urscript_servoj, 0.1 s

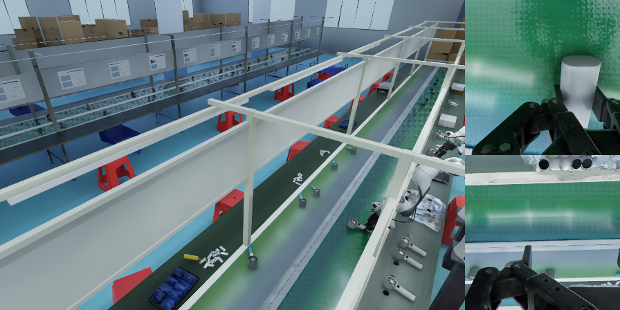R joints -4 -62 -7 -161 -2 125 -8, 345 -273 393, 45 1 -89, 2 100 2, 88. L joints -28 40 37 -123 -92 163 70, 579 386 20, 38 9 -92, -25 97 0, 35. Camera 415 2119 1449, 54 -68 -49, -78 -62 0
servoj([-0.0768, -1.0862, -0.1158, -2.8044, -0.0373, 2.1902, -0.1345]) # right
rq_move(0) # right
servoj([-0.4896, 0.6895, 0.6428, -2.1446, -1.5975, 2.8498, 1.2188]) # left
rq_move(154) # left

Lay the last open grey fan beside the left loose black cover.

servoj([-0.4966, 0.6764, 0.6506, -2.1513, -1.5849, 2.8516, 1.2199]) # left
rq_move(255) # left
